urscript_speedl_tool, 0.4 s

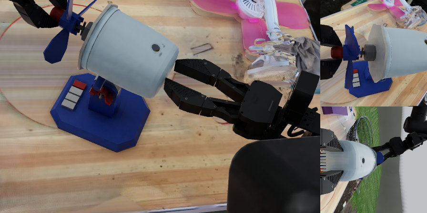R 158 617 440, -89 13 43, 43 -1 90, 39. L -56 614 541, 45 86 24, -40 44 -80, 24. Camera 850, 18 84 51, 98 -21 0

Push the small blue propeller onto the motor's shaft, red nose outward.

speedl(in_tool([0.001, -0.001, 0.005, 0.00, 0.00, 0.00]), a=5) # right
rq_move(160) # right
speedl(in_tool([0.014, 0.001, 0.007, 0.00, 0.00, 0.00]), a=5) # left
rq_move(228) # left
